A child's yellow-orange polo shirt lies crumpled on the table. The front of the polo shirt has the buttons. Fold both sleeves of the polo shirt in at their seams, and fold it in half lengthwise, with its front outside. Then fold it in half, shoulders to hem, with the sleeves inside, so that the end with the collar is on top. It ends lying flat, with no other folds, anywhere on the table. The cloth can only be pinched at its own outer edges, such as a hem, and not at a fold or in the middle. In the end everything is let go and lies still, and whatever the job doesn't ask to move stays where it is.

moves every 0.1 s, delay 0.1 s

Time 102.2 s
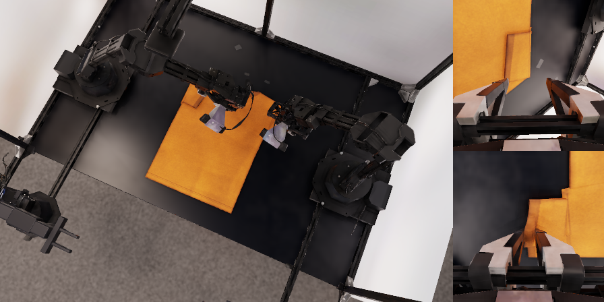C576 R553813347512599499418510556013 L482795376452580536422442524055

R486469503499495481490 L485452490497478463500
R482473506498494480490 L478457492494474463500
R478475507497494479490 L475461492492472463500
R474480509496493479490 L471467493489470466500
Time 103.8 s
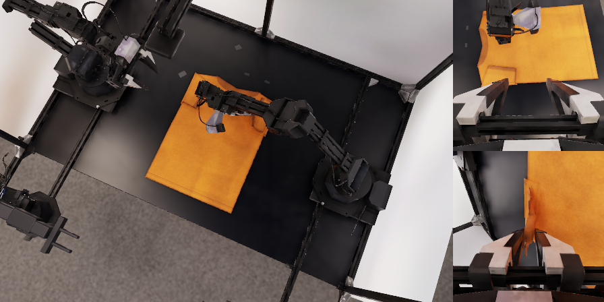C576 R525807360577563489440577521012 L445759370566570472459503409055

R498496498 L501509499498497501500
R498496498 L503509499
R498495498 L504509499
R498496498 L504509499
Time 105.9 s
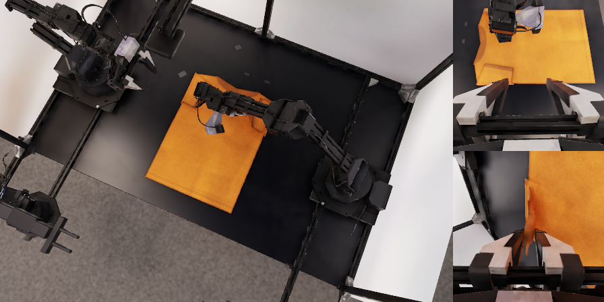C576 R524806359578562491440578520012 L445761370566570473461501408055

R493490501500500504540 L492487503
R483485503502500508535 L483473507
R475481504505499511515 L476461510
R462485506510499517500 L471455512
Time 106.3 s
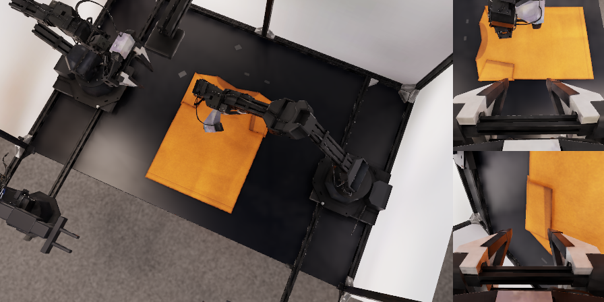C576 R521802360573568492435573522055 L440755372565571473461501408055

R452489506513499522500 L469455513
R440500507517499527500 L474464512
R432507507520499531500 L480474509
R427509505520499532500 L490485506
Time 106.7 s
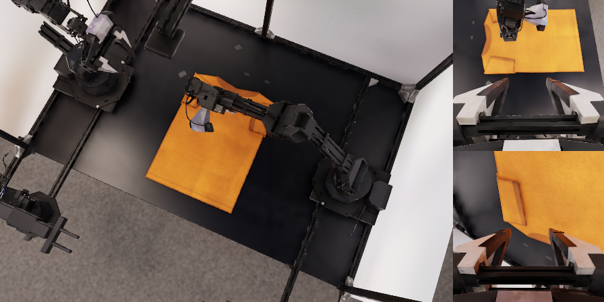C576 R503803362551586508417546532055 L430743376565571473461501408055

R425509503518499533500 L496491502
R430504501515500531500 L500494502
R435502500512501529500 L501495501
R443498499509501525500 L501495501
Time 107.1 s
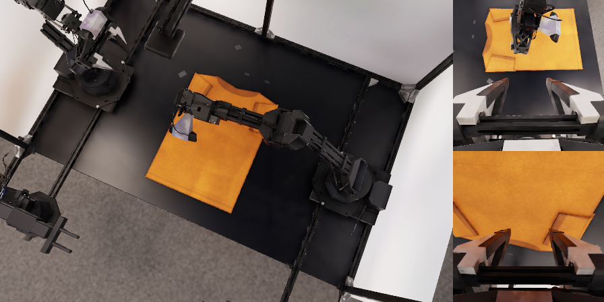C576 R480807362517595525407507536055 L429742376565571473460501408055

R449496498508501522500 L501495501
R458499497506501518500 L501496500
R464504496504501515500
R473510498503501512500
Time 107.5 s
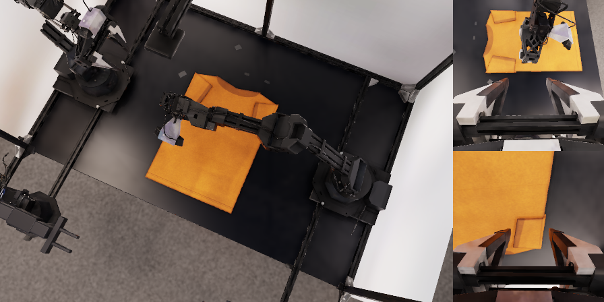C576 R465805360496594533408483536055 L429741377566570473461501408055

R479514498502501509500
R487518499501501506500
R492523499
R496522499
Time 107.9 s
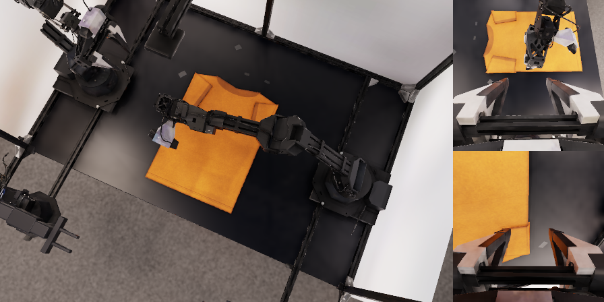C576 R460807360487593535410474535055 L429741376566570473461501408055

R498519500
R498515500
R499513499
R499512499
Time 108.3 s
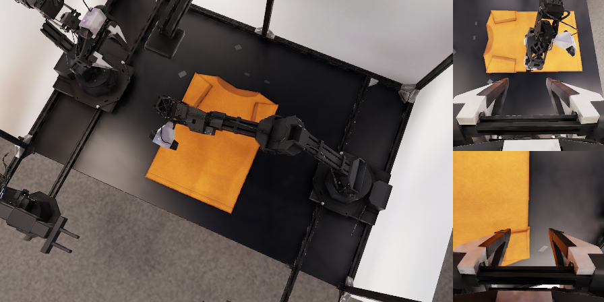C576 R459809360487593535410474535055 L429741376566570473461501408055

R499511499
R499510500
R499510500
R499508499
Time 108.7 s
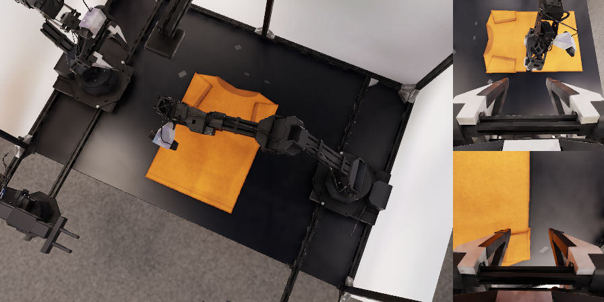C576 R459811360487593535410474536055 L429741376566570473461501408055

R499505499
R499502499
hold
hold
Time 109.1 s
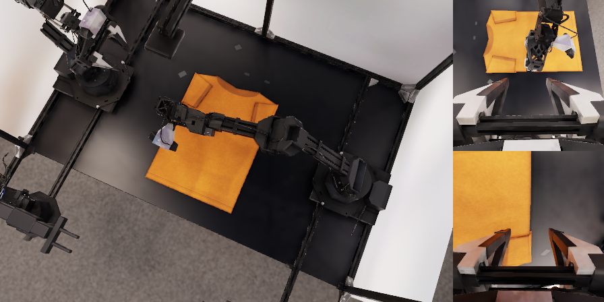C576 R459812360487593534410475536055 L429741376566570473461501408055

hold
R500503503500500500468
R500506504500501500468
R501513507500501500480
R501515510
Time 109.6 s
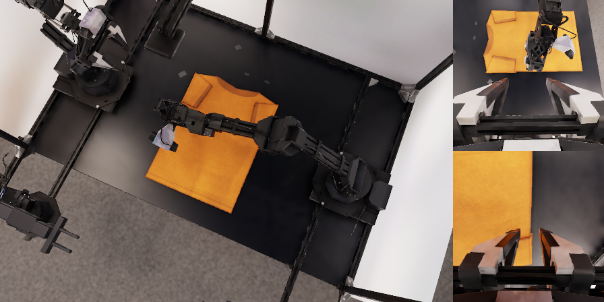C576 R459815360488593534410475536024 L429741376566570473461501408055

R501514510
R502513511
R503510510
R503508508
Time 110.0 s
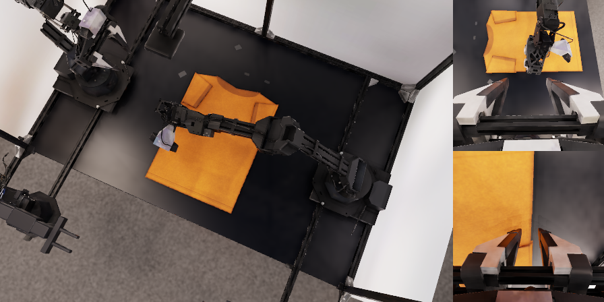C576 R459820361487593534410475536023 L429741376566570473461501408055

R502504506
R503502505
R503502505
R503501505
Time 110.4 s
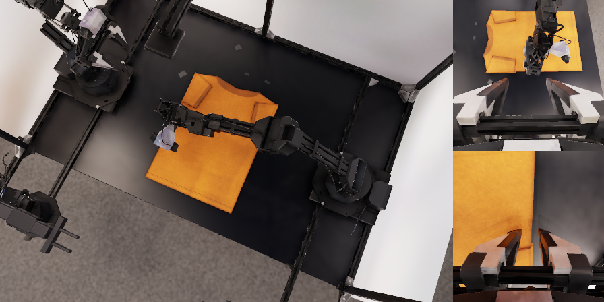C576 R458820361487593534410474536023 L429741376566570473461501408055

R503501505
R503501505
R503500505
R502500503
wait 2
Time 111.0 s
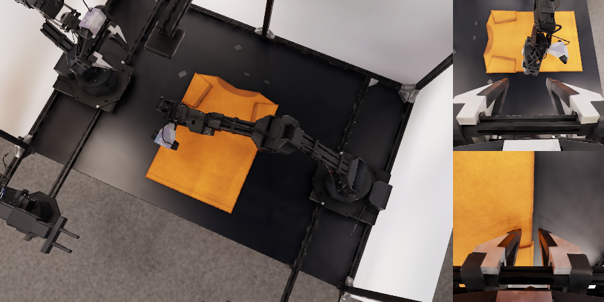C576 R459820363487593535411474537023 L429741376566570473461501408055

hold
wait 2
R500500500500501500477
R500500499500501500477
R500500500500501500490
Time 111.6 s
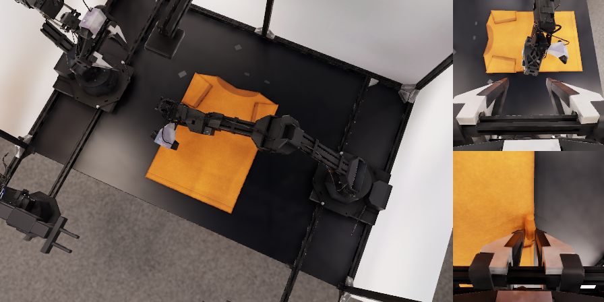C576 R459820363488593534411474537012 L429741376566570473461501408055

R499500500500500500490
R499500500500500500490
hold
R498498500
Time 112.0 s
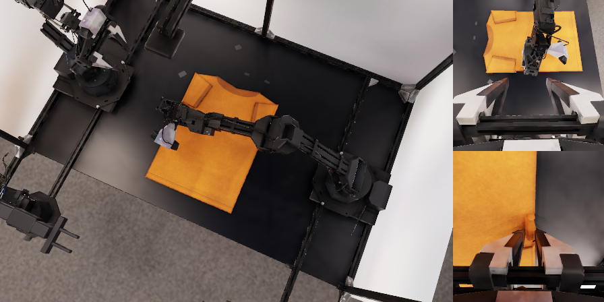C576 R459821363488593534411475538012 L429741376566570473461501408055

hold
hold
hold
hold
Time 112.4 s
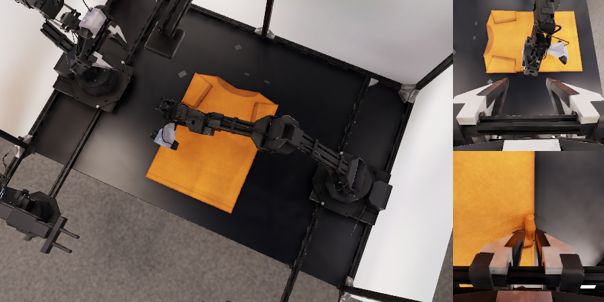C576 R459821363488593535411475538012 L429741376566570473461501408055

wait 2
R500494499501500501490
R501488499
R504473498502500504490
R507459497503500506490
R511442494504499509490
R516435491504499510490
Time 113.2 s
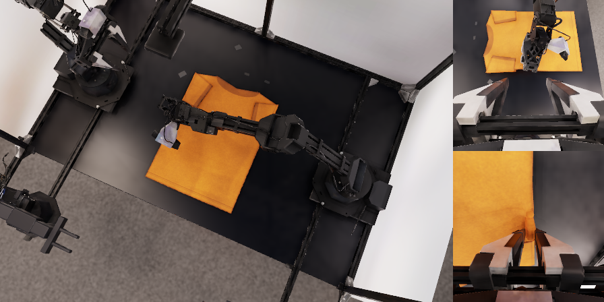C576 R462812363484592537412470537012 L429741376566570473461501408055

R524434487504499510490
R530435484505499511490
R538441481505500510490
R542447478505499510490
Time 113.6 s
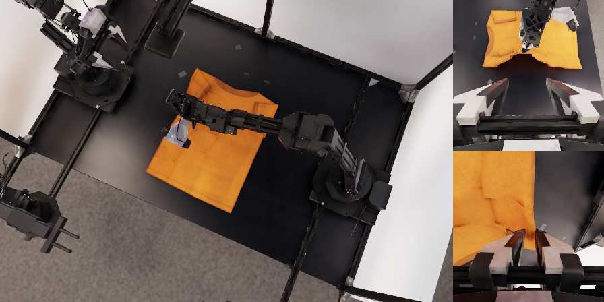C576 R471791358473587542417457536012 L429741376566570473461501408055

R546457477505499510490
R548466477505499509490
R550477477504499508490
R550486476503499507490
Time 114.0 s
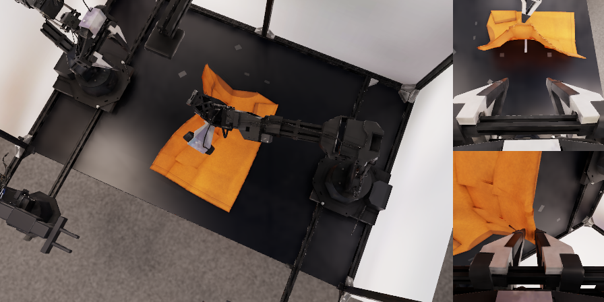C576 R487777351463581546423446533012 L429741376566570473461501408055

R548495477503499506490
R546501478503499504490
R543509479502499503490
R540514480502498502490
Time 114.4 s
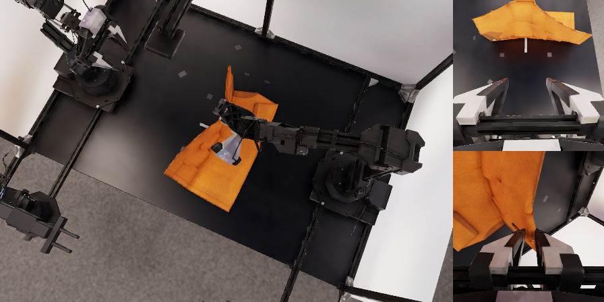C576 R503775344457576549428439532012 L429741376566570473461501408055

R535522483502498501490
R532527484
R526535486
R522541489
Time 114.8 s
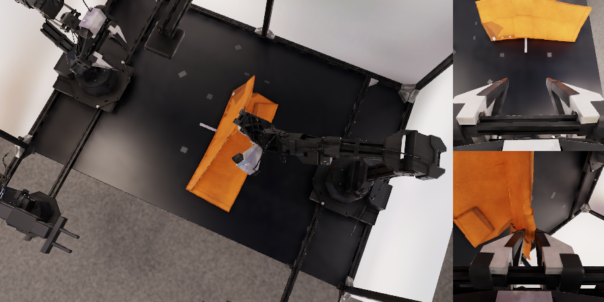C576 R514781339454573550430436531012 L429741376566570473461501408055

R516546492500499498490
R512549494
R510548494501498499490
R511544493502497499490
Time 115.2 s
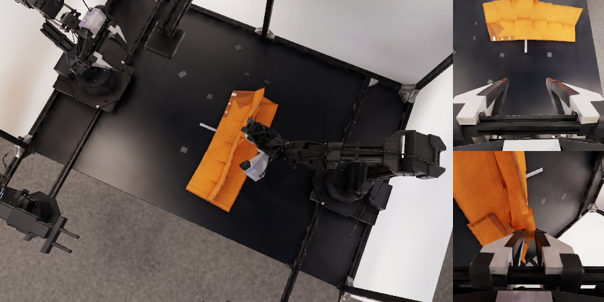C576 R518793337453572551433433532012 L429741376566570473461501408055

R515536492503496500490
R517530491504496501490
R520526490505497503490
R522525489506497503490
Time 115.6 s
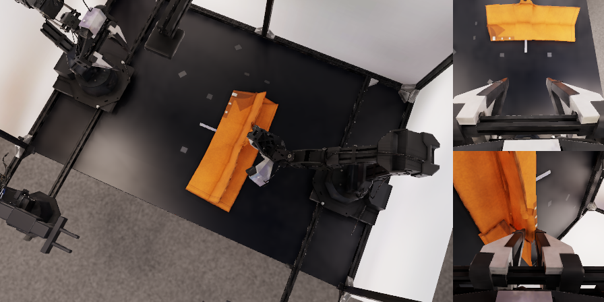C576 R521801335447566553439427530012 L429741376566570473461501408055

R523525490506497503490
R524526490506497504490
R521529492506497504490
R518531493507497504490
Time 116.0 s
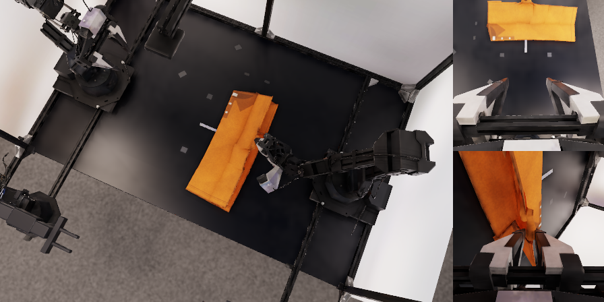C576 R526807332440557556448419526012 L429741376566570473461501408055

R514527496506497502490
R512522497505497500490
R511516498503498498490
R510512498502499497490
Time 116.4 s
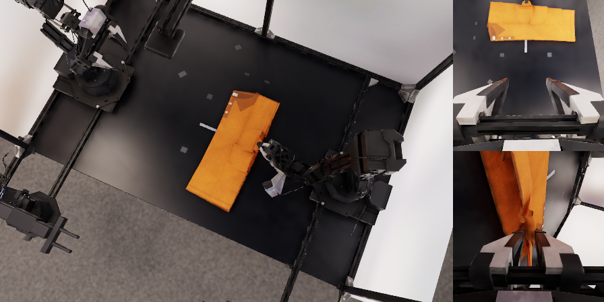C576 R527812332436550558452415521012 L429741376566570473461501408055

R510510499501499496490
R509509499501499496490
R510508500501500496490
R510509501500500496490
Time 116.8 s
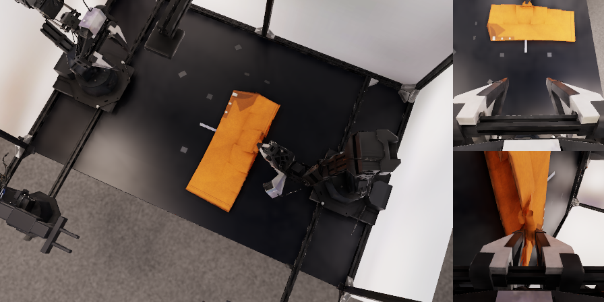C576 R528813331436550558452415520012 L429741376566570473461501408055

R507506500
R505503500
R503502500
hold
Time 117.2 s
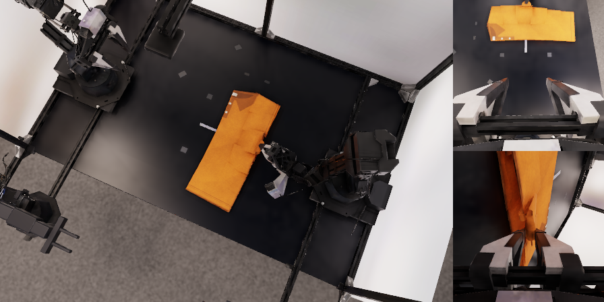C576 R530815331437552557450416520012 L429741376566570473461501408055

hold
hold
R503497498500500500540 L507499499
R506494495500500500540 L514498497501500502500
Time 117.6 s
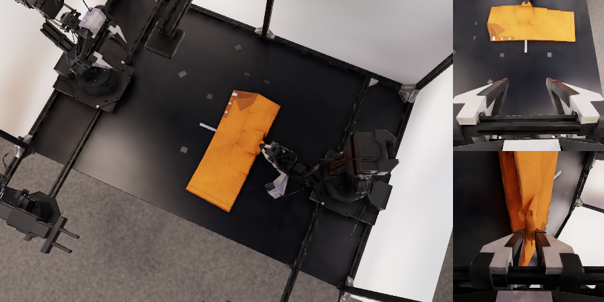C576 R530815331437552558449416521020 L430741376565570472459501409055

R508485493500501500536 L530499496502497505500
R509477491500501501516 L542499493503496506500
R512471497497507503500 L557502491504496508500
R516469503494512504500 L567504490505497509500
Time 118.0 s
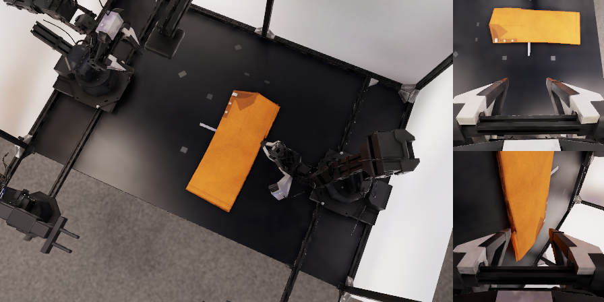C576 R534808329439552560450416522055 L443741373561576478463503407055

R518470512489521507500 L573512493504496510500
R517471518485528509500 L574517496504496509500
R516473519479533512500 L572524501503496508500
R517474520475536514500 L570528504503496508500
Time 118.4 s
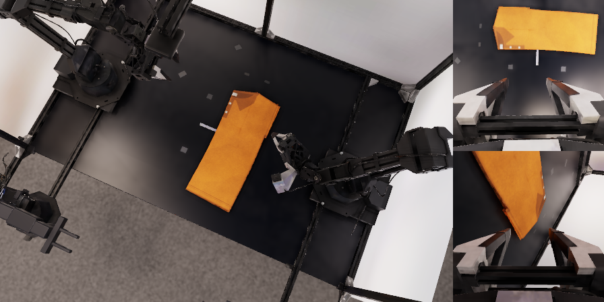C576 R541799334454558567467418547055 L470748371551585485466504406055

R514474512471534516500 L566534508502496508500
R510472505470531518500 L564536511502496507500
R503467494468526522500 L559541514501496506500
R497461487467522525500 L555544516501496506500
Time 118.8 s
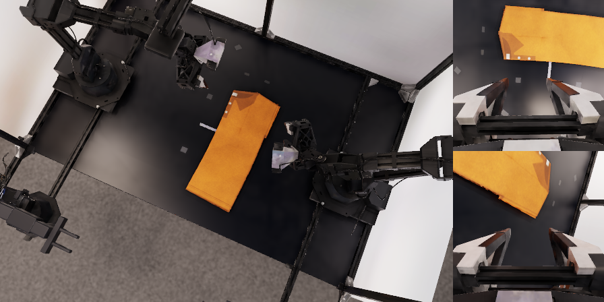C576 R545790336467574559506440579055 L493765373541591491470504405055

R490452481468515528500 L551548519501496506500
R485445478470511530500 L548549521500497506500
R483444479476507529500 L542551523500497505500
R483446480480505527500 L538551524500496505500
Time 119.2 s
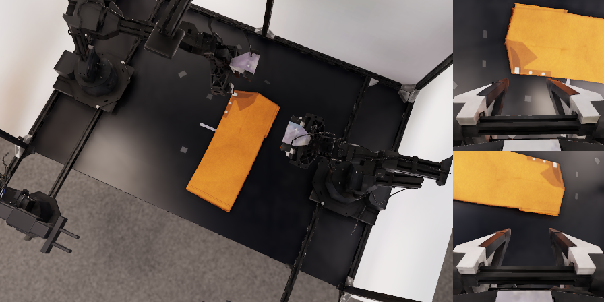C576 R542773329451579536534479592055 L511787379531595494472503404055

R485455485487502521500 L531546522499497503500
R487463490492500516500 L525541519499497502500
R491475496497499510500 L518531515
R494483501500500506500 L513525511499498499500
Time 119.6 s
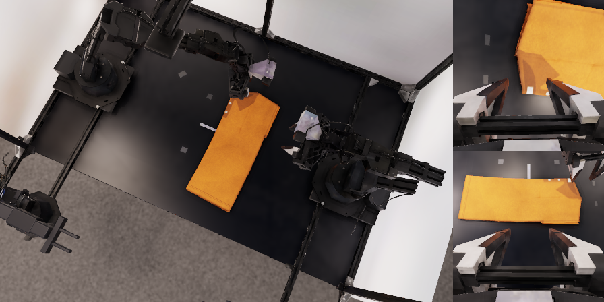C576 R540763324438574526538498593055 L519808385524597495475501403055

R494487503501500504500 L508513507
R494488503502500503500 L505506505
R494488503502500503500 L504498503499499497500
R494488503502499503500 L502494504
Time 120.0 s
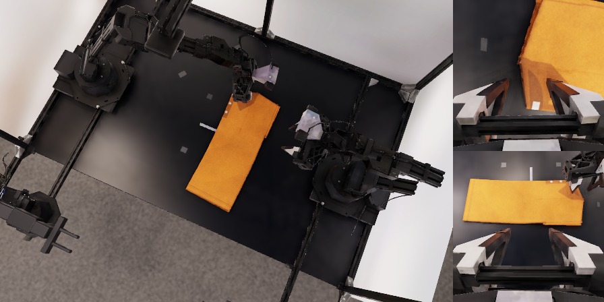C576 R540761324437573527538499592055 L521816386524597495476501403055

R495491502 L500491504
R497496501 L500489504
R499498501 L499488504
L499487504
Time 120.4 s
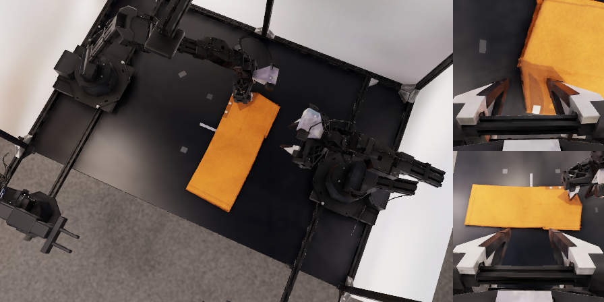C576 R539759324435571527537499593055 L521817386525597495476501403055

L499487504
L499487504
L499488504
L500487502
L501490501
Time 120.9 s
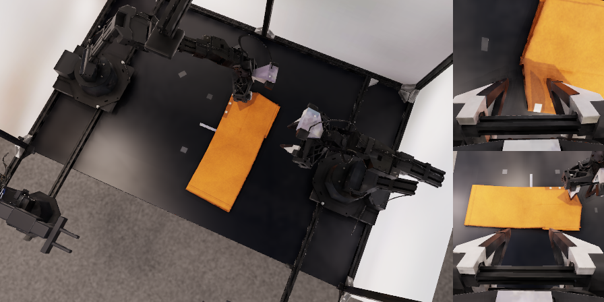C576 R539759325435571527537499593055 L521816387525597495477501403055

L501494499
L500497499
hold
hold
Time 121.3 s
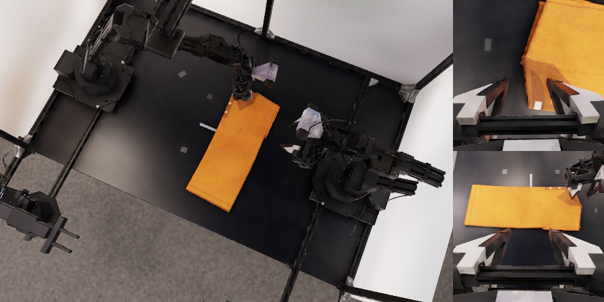C576 R539759325435571527537499593055 L521814387526596495477501403055

hold
hold
L498503501501499500484
L497505500500498500484
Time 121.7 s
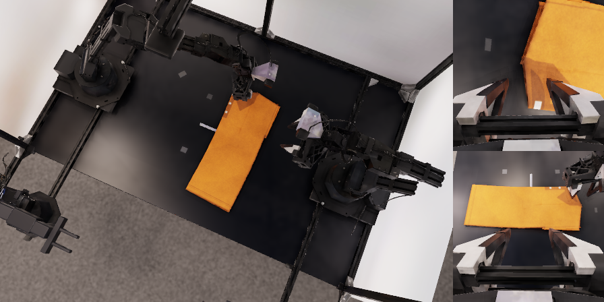C576 R539759325435571527537499593055 L521815387526596495477501403048

L494510501500496500491
L492512501500494500500
L493511501500494500500
L494508500500496500500
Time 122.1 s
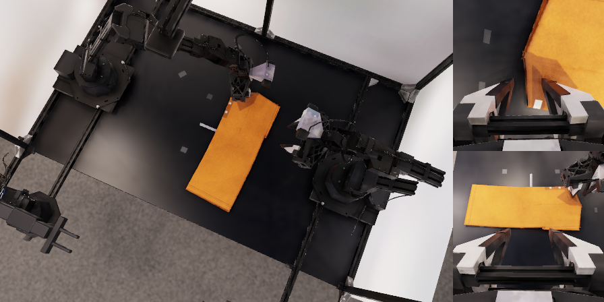C576 R539759325436571527537499593055 L518818388526597496483501402040

L497505500
L499503499
L499503499
L499503499
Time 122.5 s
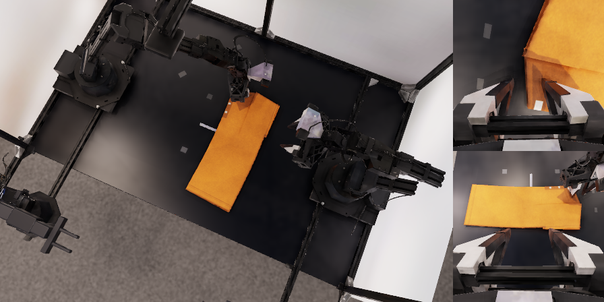C576 R539759325436571527537499593055 L518819388526596496484501401040

L499503499
L499503499
L499502499
L499502499
L499502499
L499502499
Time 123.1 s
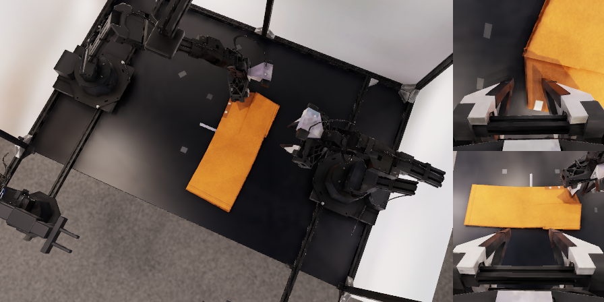C576 R539759325436571527537499593055 L518819388527596497485501401040

L499502499
L499502499
L499502499
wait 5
L500501500500500500461
L500501500500500500461
L500501504501499500476
L500502504500499500489
